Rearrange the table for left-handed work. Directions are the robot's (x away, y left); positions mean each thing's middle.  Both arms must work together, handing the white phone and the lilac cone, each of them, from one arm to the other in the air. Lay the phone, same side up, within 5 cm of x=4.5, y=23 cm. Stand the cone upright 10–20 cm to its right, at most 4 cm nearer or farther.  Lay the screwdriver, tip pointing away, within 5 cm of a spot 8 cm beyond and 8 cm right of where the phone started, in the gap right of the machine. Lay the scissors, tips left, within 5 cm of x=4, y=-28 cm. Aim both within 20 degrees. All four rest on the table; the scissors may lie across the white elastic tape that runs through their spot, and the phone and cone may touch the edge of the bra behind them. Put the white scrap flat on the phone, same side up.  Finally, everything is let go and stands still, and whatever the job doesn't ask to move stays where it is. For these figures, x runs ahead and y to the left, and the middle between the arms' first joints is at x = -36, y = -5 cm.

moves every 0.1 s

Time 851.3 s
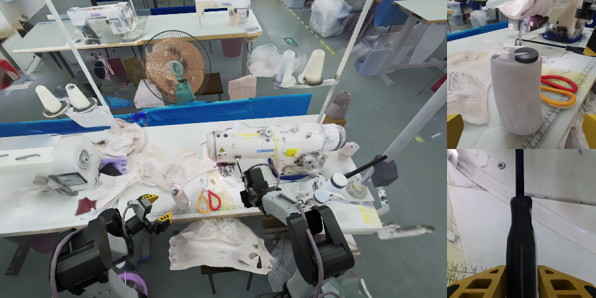C551 R524710360489587548597499523021 L443695344571513569570497428090

R492522493498508501490
R496526491496506499490
R501521492497504499490
R504515494498503499490
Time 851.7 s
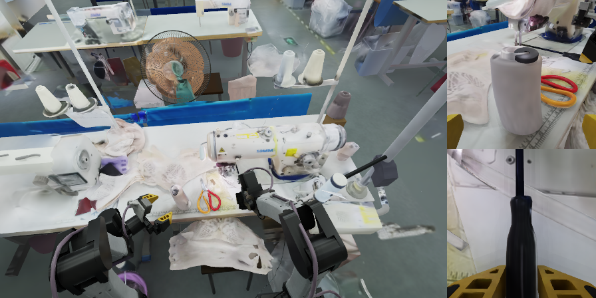C551 R520714359490587548598501519021 L443695344571513569570497428090

R506511494498502498490
R506510494498502498490
R506510494498501498490
R506510494498501498490
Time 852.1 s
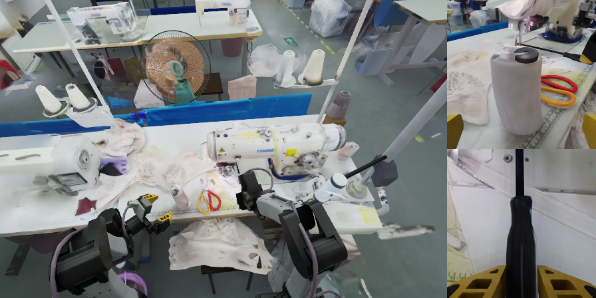C551 R521715359490587548598501518021 L443695344571513569570497428090

R505509495
R503506498
R502502500
hold
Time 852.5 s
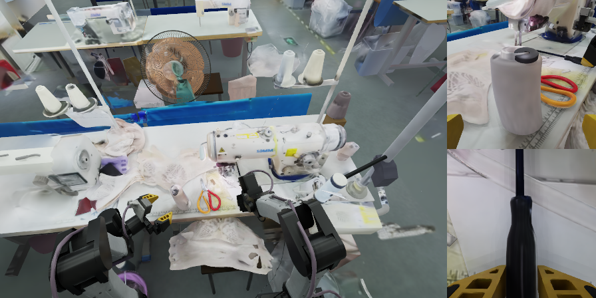C551 R522717358492588547598500518021 L443695344571513569570497428090

hold
hold
R501500500500500500514
R500500500500500500514
R500500500500500500510
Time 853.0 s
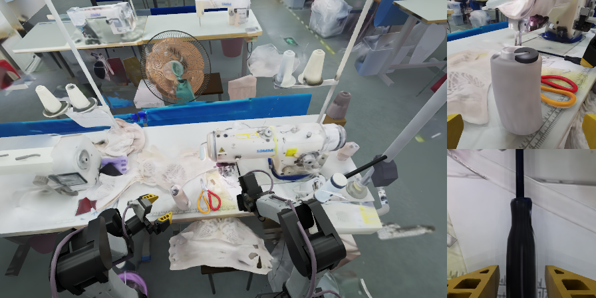C551 R522717358492588547598500518034 L443695344571513569570497428090

hold
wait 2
R502482496500502500500
R504464493501503500500
R518447498507515500500
